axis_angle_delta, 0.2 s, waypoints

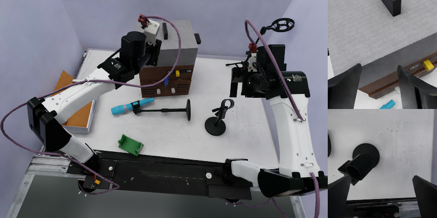R 252 -305 313, 66 -9 -75, -3 -99 10, 86. L 405 70 352, 95 -23 -21, -26 -96 -10, 48. Camera -188 -13 849, 53 2 -85, 7 -100 2

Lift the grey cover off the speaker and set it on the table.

left position: 3.1 -2.9 2.6; rotation: -0.44 -0.53 0.73 12.1; gripper: 4.8
